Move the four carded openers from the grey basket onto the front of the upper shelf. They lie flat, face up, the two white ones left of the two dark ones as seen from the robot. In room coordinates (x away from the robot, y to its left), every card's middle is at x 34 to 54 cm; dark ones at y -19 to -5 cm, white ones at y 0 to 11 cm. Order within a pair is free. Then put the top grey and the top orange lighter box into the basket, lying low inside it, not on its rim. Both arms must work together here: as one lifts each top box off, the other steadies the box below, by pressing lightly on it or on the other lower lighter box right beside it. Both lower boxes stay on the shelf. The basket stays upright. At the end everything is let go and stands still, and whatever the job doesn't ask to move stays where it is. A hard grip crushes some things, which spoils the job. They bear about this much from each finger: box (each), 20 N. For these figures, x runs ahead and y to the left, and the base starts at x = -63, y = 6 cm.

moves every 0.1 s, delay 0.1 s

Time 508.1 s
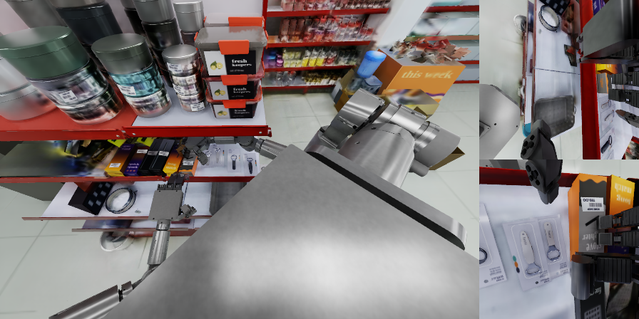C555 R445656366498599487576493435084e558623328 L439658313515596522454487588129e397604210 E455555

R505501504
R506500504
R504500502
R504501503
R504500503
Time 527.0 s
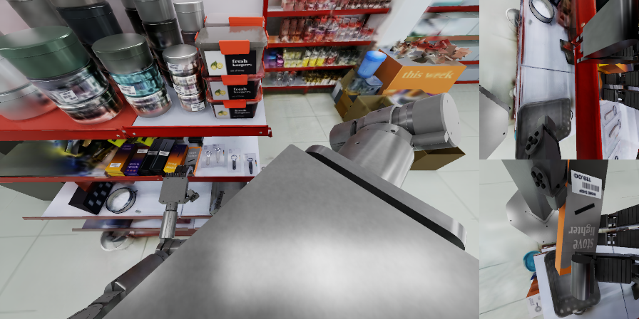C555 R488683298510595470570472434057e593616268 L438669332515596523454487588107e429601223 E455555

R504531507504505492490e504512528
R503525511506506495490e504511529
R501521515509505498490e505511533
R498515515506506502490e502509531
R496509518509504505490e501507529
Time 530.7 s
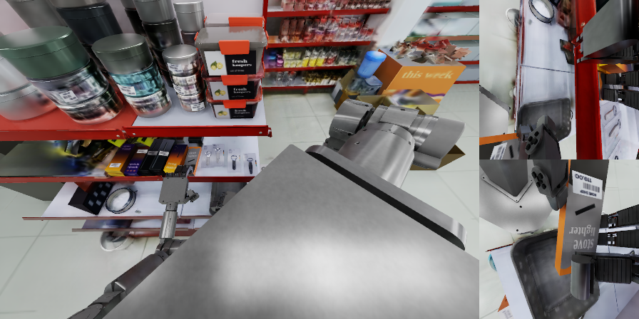C555 R479714314484597484569500428056e569628318 L438669332515596523454487588107e429601223 E455555

R495511504
R496512504499499500490
R496506502
R498506506499499500490 L499502500
R499508509498498500490 L497501499
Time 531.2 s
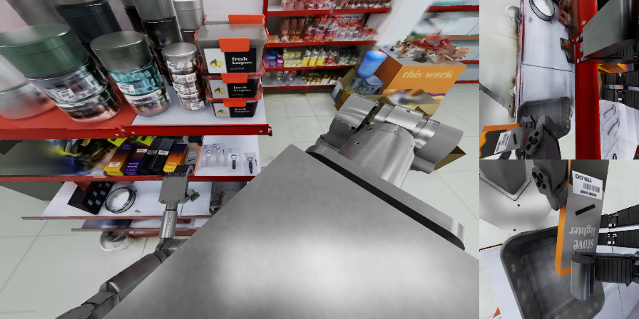C555 R477718316483597481569498428055e554627318 L439667332517596523453487588108e424601223 E455555

R498509511498498500490 L496501499
R498509511497498500490 L496502498
R499510511497497500490 L498501498
R499509510498497500490 L499500498
R499509511498498501490 L500499498
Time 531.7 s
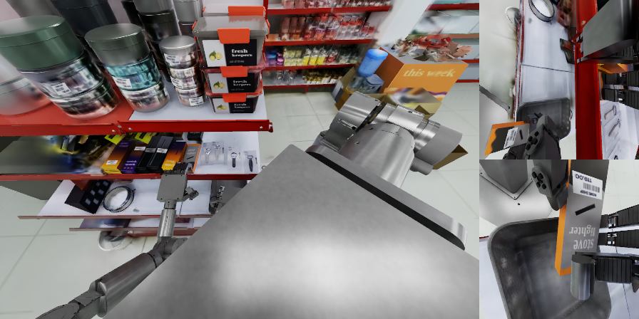C554 R476719323484596475573494432055e553627326 L437665334515596523453486587108e418601225 E455555

R499509512498498501490 L500498498
R499510511498498500490 L499498498
R498510511498498500490 L500497498
R499510511498497500490 L500497499
R499509510498498500490 L500497499
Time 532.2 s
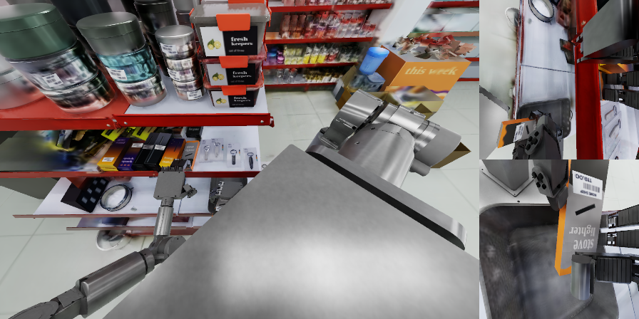C555 R478717332484594470575492434055e555625334 L440658338515596523454486588108e413596230 E455555

R499507512499498500490 L500496498
R499506513500497500490 L500496499
R499505514 L500496500
R499505513501498500490 L501495499
R499505512 L500495499
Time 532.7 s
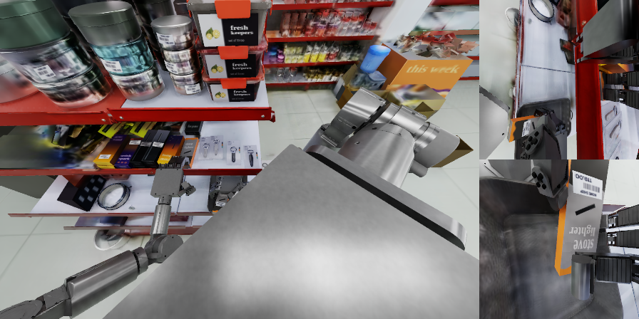C555 R473714330486594468579491439055e550622331 L436652327515596523452486587109e407592220 E455555

R499505512501498500490 L500497500
R498505513500497500490 L501497500
R498505514500497500490 L500496499
R499506513501497500490 L500496499
R499505512 L500497500
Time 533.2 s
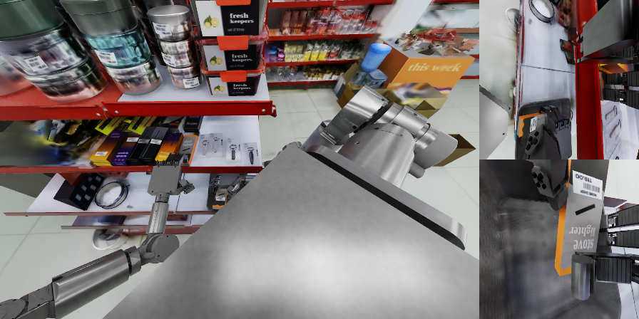C554 R470710341487594468581492442055e548618340 L434646332515596523453486587109e401587226 E455555

R499508508503498500490 L500497500
R500510505505498500490 L500495499
R500510504504499500490 L500496499
R499508503504499500490 L500496500
R499505501 L500496500
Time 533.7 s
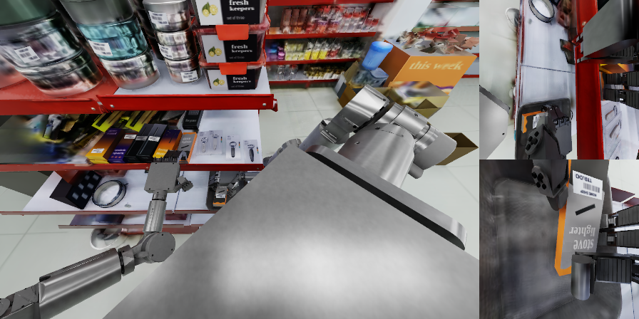C554 R474710344488596474582495443055e551618341 L438643332515596523454486588109e401585227 E455555

R500505501502499499490 L501496499
R500506502503499499490 L500496500
R499506502502499500490 L500497500
R499506502502499500490
R499506502503499500490
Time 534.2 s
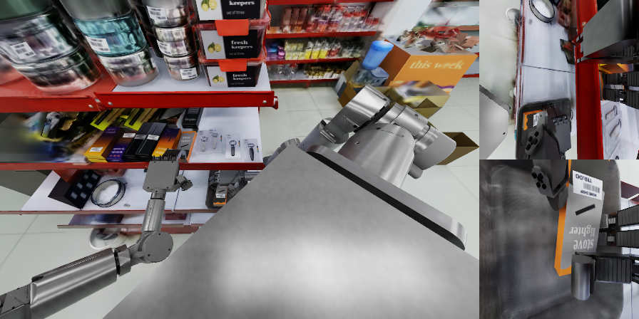C555 R471715343490597478584497446055e547622340 L435645330515596523453487587109e398588225 E455555

R500505502e492502498
R500504502502499500490e492502499
R499503501 L500498500
R500503500
R500503500501500500490
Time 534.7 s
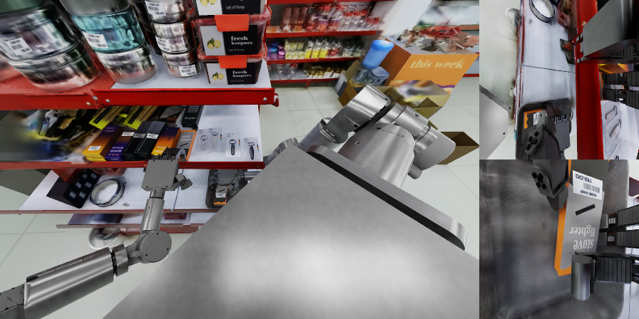C555 R471715344490598482585499447055e545622340 L435643330515596523453487587109e397586225 E455555

R500504501
R500504500501500500490
R500504500502500500490e494503497
R500503500e494501497
R500503500501500500490
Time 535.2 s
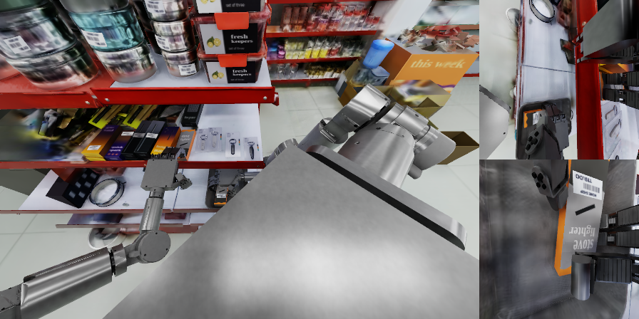C554 R475707343490598484584499446055e549613338 L439633329515596523454487588109e400577225 E455555

R500503501502500501490
R500503501
R500504500501499500490
R500503500
R500503500501500500490e496501497
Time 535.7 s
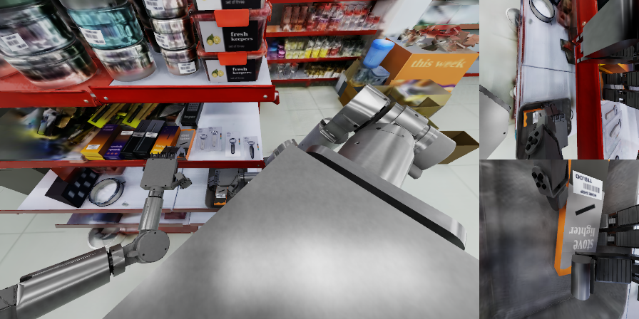C554 R475707343490599486585501447055e549613338 L439632329515596523454487588109e400576225 E455555

R500503500502500500490
hold
hold
hold
hold
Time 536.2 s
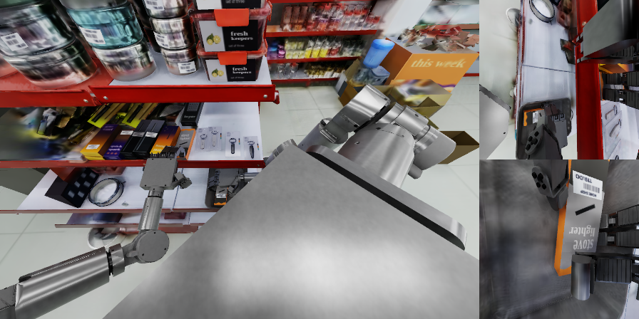C554 R475707344490599489585502447055e548613337 L439632329515596522454487588109e400576225 E455555

R500501501500500500527
R500501500500500500527
R500500500500500500517
hold
hold
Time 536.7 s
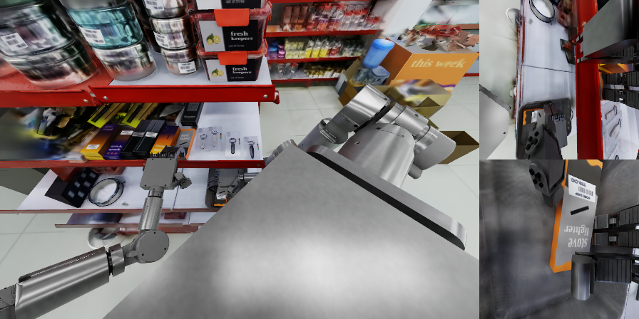C554 R475707343490599489585502447067e548613337 L439632329515596522454487588109e400576225 E455555

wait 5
R500501499e502501500
R501502497499501500500e506502501
R502503494498502500500e511504501
R502504493498502499500e516505502
R502503492497502499500e521505503
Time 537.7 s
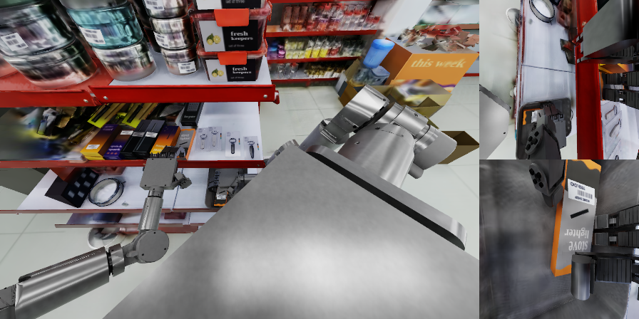C554 R475708342490599487584501445068e552614338 L439632329515596522454487588109e400576225 E455555

R502500492497503500500e522505503
R502497494498503500500e526505503
R501493496499503500500e528504503
R500488497e528502503
R501486499500501501500e528501503
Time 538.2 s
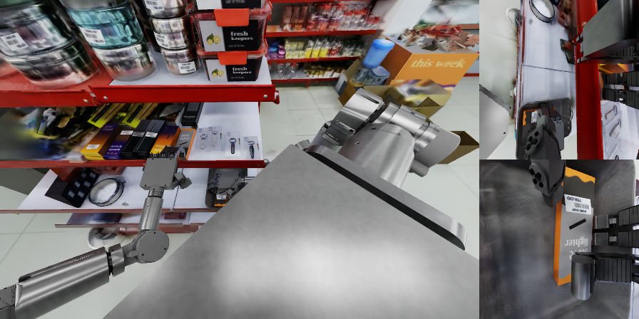C554 R475705338489598484581500441068e565616339 L439632329515596522454487588109e400576225 E455555

R501484503501502501500e526500502
R501483503502501501500e525499502
R501482504e522498502
R501484504502500500500e518498502
R501488504e513499501
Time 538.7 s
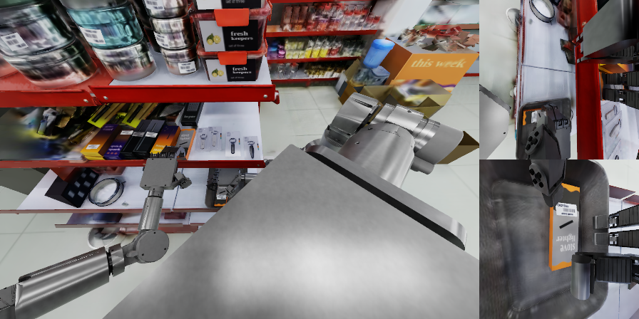C554 R475696340487598486580502440068e578616340 L439632329515596522454487588109e400576225 E455555

R501493502e507500500
R501498501e502500500
hold
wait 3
R500500496501500501500e501503496
R500498485501501503500e505506489
